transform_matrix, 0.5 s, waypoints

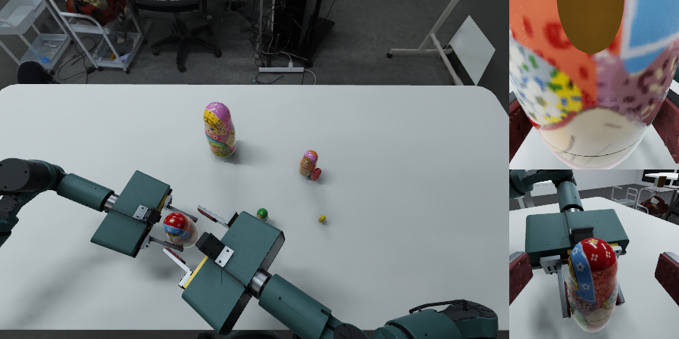R 453 111 175, 54 80 -25, 83 -56 1, 76. L 473 143 87, -31 -90 -31, -95 32 1, 56. Base. Head 0 62. Camera 352 0 589, 47 0 -88, 0 -100 0
right matrix: 0.137 0.830 0.541 0.453 0.215 -0.558 0.802 0.111 0.967 0.007 -0.255 0.175; gripper: 0.076
left matrix: -0.090 -0.947 -0.308 0.473 -0.294 0.320 -0.900 0.143 0.952 0.010 -0.307 0.087; gripper: 0.056
base: 0.000 0.000 0.000
head: 0.000 1.081

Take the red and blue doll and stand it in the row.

right matrix: 0.142 0.829 0.541 0.453 0.215 -0.560 0.800 0.110 0.966 0.003 -0.258 0.174
left matrix: -0.063 -0.975 -0.214 0.505 -0.300 0.224 -0.927 0.156 0.952 0.005 -0.307 0.070; gripper: 0.014
head: 0.000 1.079
